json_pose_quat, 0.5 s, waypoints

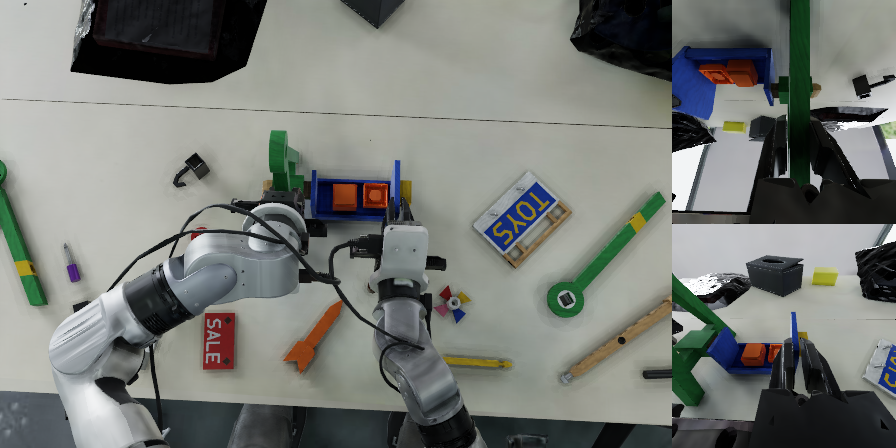R 360 -36 77, 97 5 -26, 6 -100 0, 7. L 354 102 95, 64 4 -76, -6 100 0, 16. Camera 145 19 834, 24 2 -97, 10 -100 0
{"right": {"position": [0.360, -0.036, 0.077], "rotation": [0.016, -0.792, -0.024, -0.610], "gripper": 0.007}, "left": {"position": [0.354, 0.102, 0.095], "rotation": [0.344, -0.028, 0.939, 0.009], "gripper": 0.016}}

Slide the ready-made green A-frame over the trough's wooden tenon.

{"right": {"position": [0.360, -0.037, 0.077], "gripper": 0.000}, "left": {"position": [0.354, 0.085, 0.097], "rotation": [0.349, -0.022, 0.937, -0.002], "gripper": 0.000}}
